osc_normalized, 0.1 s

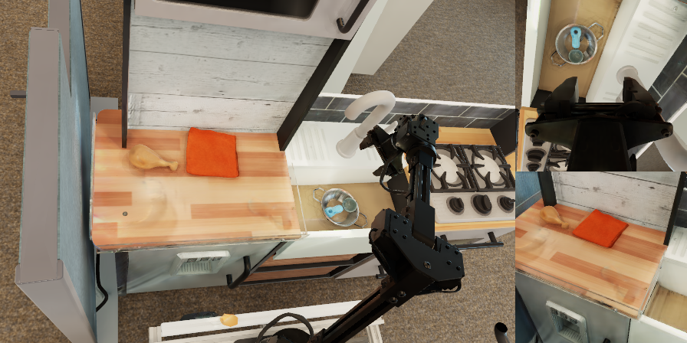R 346 -208 278, 20 -10 -97, 91 40 14, 48. Camera -12 250 876, 44 -30 -84, -10 -95 29

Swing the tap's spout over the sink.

[0.046, 0.034, 0.124, -0.034, -0.062, 0.034, -1.00]
